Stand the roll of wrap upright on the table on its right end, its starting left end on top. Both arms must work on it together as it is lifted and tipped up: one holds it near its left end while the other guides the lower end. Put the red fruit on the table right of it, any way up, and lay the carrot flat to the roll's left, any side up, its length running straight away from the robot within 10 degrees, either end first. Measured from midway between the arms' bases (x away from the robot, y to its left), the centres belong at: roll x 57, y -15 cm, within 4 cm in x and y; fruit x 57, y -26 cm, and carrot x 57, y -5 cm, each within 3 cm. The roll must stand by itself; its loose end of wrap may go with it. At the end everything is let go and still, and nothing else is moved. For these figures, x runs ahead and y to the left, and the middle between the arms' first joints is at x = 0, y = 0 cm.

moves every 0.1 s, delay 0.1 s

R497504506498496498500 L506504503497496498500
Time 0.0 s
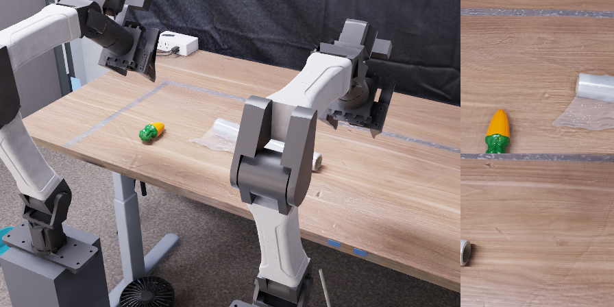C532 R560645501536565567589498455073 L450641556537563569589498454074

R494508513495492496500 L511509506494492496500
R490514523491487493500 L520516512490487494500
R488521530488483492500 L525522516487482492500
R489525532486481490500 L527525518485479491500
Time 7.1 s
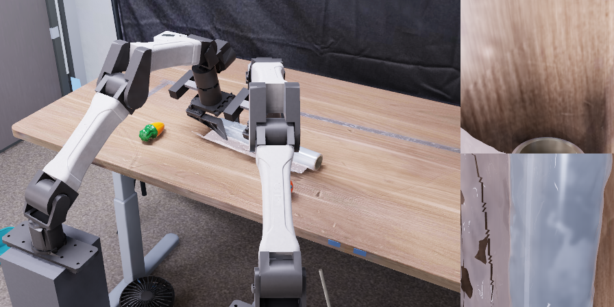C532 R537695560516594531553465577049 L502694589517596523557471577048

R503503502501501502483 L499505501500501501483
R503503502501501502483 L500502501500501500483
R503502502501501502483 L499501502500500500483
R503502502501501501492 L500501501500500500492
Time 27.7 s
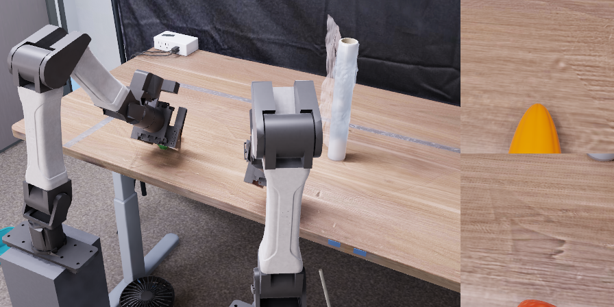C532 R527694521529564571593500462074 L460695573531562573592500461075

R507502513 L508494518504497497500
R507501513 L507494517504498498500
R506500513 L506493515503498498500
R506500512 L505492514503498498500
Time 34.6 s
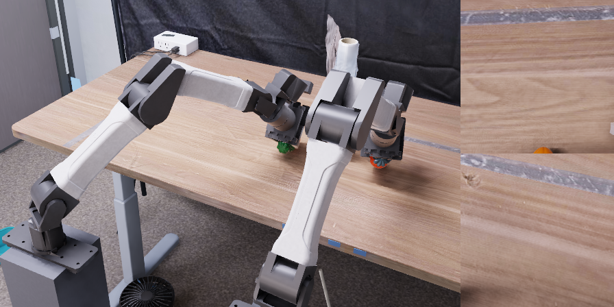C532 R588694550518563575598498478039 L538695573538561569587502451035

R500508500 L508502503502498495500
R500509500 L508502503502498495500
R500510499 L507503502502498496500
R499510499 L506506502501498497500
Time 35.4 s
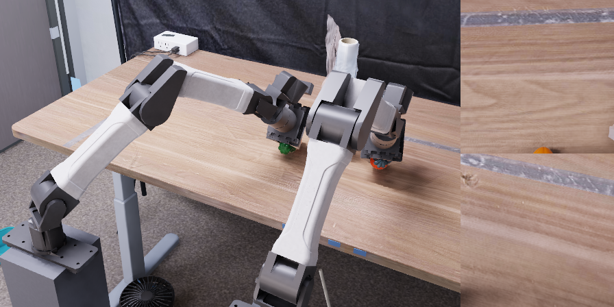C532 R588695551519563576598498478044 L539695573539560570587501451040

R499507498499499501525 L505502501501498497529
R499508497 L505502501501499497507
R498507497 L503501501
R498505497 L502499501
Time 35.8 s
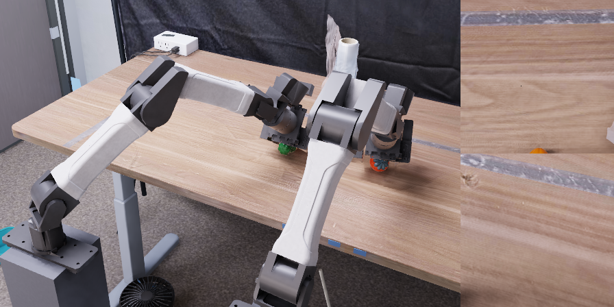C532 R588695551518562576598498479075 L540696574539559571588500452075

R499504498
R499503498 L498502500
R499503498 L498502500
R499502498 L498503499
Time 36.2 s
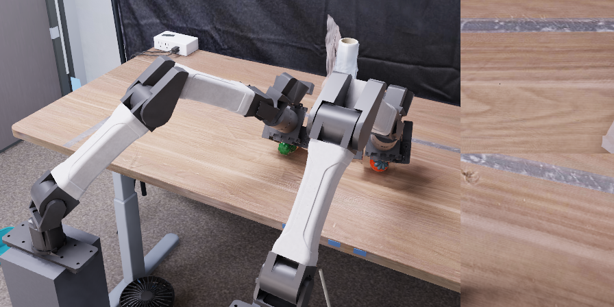C532 R588696551517563576598498479075 L541695574540557571588498452074

R499502498 L497503499
L498503499
L498501500
hold
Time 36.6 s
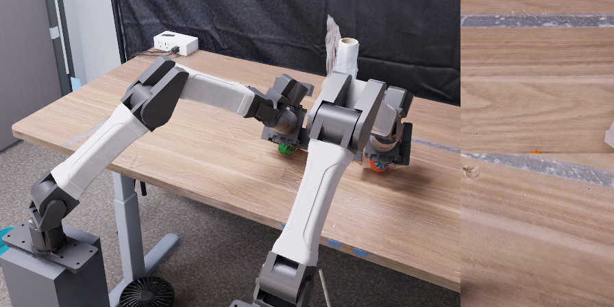C532 R588697551517563576598499479075 L540696574540558571588499452074

hold
R499495495 L497495496
R498492491 L495492491
R497484482 L490486483
R496470478 L487476475
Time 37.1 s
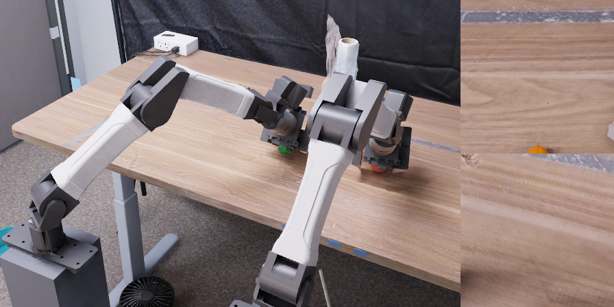C532 R587699549516565574598499479075 L540697573539558571588499452074

R495463471 L485470469
R495457472503500499500 L487464468
R495454474504499498500 L488459470
R493456474503499498500 L488456473502499497500
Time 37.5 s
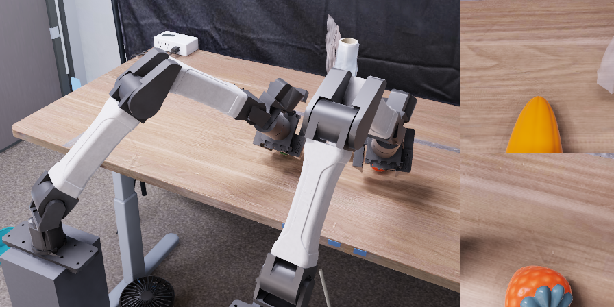C532 R586694539517565574598499478075 L534695563538561570587501451074

R492460472502499499500 L487456475502498496500
R490463471 L485459474501498497500
R492472479 L488469482501498498500
R494479488 L492477490
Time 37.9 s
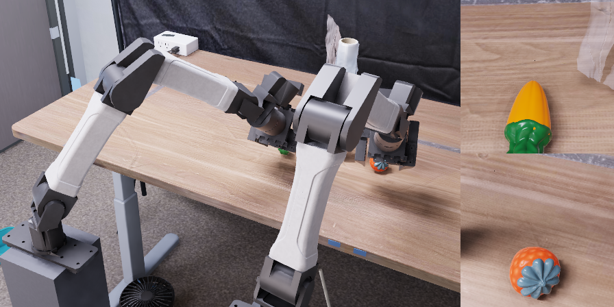C532 R585684531518564575597499478075 L531686555539559570587501451074

R495486496 L495484497
R495490498 L494488499
R496489498 L495488499
R496489499 L496487500
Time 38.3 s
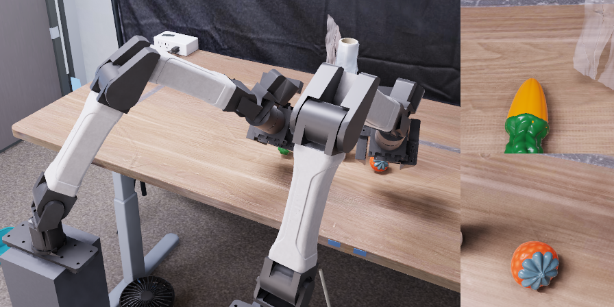C532 R584683529517564575598499478075 L530685553539559571587501451074

R497488499 L497487499
R498489500 L499488500
R499493501 L500492500
R499498501
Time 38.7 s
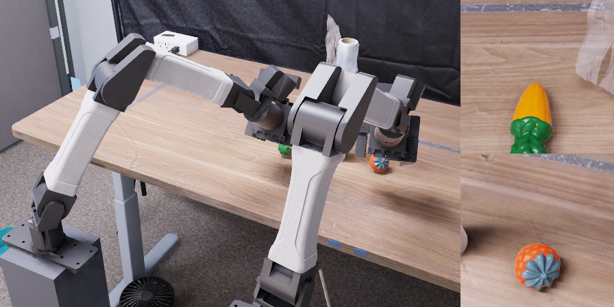C532 R584680529517563575598499479075 L530681553539558571588500452074

R499502500 L500503500
R500502500 L500503500
L500503500
L500503500
L500503500
L500503500
L500503500
L500502500
L500503500
L501503499
L501502499
L501502500
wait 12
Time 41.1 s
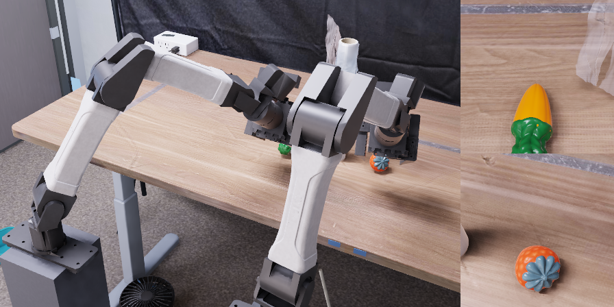C532 R583680529517563576598499479075 L529681553539558571588500452074

hold
hold
hold
hold
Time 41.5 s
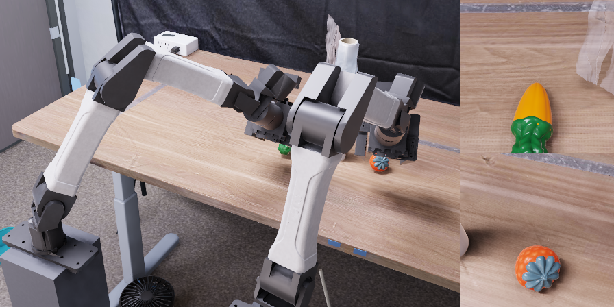C532 R583680529517563576598499479075 L529681553539558571588500452074

done
